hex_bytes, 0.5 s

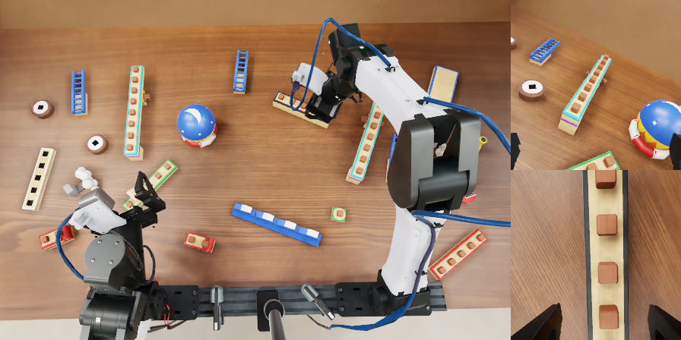R 153 723 399, -28 95 13, 44 0 90, 56. L -259 612 161, -25 23 94, 89 -32 32, 92. Camera 780, 0 95 30, 100 0 0

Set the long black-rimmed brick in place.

80380380080B7EF80866D800800800800800800000
